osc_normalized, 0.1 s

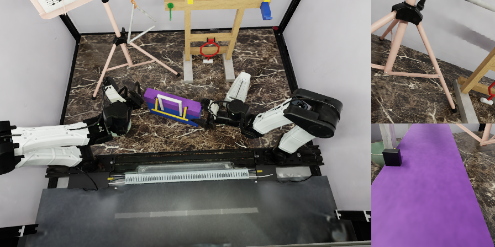R 182 -56 103, 35 90 -24, 93 -36 1, 69. L 250 196 212, 98 -12 -14, -5 -89 45, 55. Camera -189 -3 878, 38 -1 -92, -4 -100 -1

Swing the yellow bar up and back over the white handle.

[0.000, -0.002, -0.003, 0.000, 0.000, 0.000, -0.47, 0.023, -0.002, -0.008, -0.029, 0.048, -0.007, -0.16]
